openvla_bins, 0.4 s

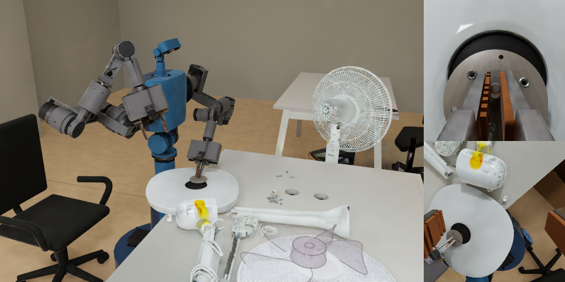R -192 -31 1414, 30 92 26, -87 37 -33, 68. L -57 144 1774, -23 90 -38, -94 -10 31, 6. Camera 826, 0 -94 -34

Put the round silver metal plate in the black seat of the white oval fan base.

128 128 128 128 128 128 255 121 137 116 128 129 128 0
